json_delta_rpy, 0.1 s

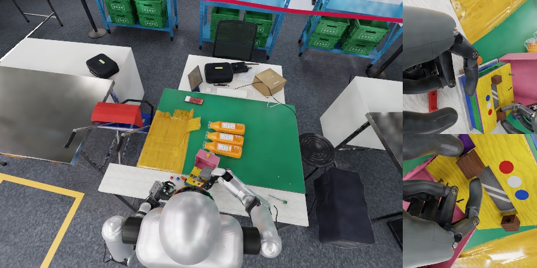R 374 -35 64, -5 15 -99, 40 91 12, 28, tips 18 103 118, 9 130 139, -4 97 79, -24 102 82, -45 98 76. L 294 140 119, 27 -96 -9, -95 -25 -19, 19, tips 4 -108 113, -4 -126 140, -11 -95 78, -31 -98 78, -52 -94 71. Camera -85 -23 1341, 54 2 -84, 8 -100 3

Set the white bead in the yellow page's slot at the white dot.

{"right": {"position": {"x": -1.4, "y": -0.3, "z": 10.5}, "rotation": {"roll": -0.1, "pitch": 0.1, "yaw": -0.1}, "grip": 0.31}, "left": {"position": {"x": 4.9, "y": 6.6, "z": -0.4}, "rotation": {"roll": 3.6, "pitch": -0.2, "yaw": -1.4}, "grip": 0.19}}
